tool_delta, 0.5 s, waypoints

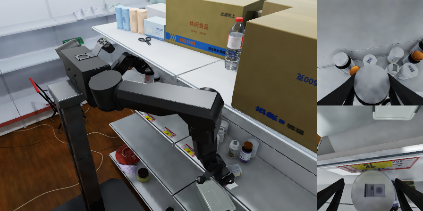R 298 847 700, 61 77 21, -31 -1 95, 83. L -56 653 1348, 74 58 33, 41 0 -91, 48. Camera 870, 0 56 83, 100 0 0

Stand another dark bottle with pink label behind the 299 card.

R499503501500501498460 L432471477502498498457
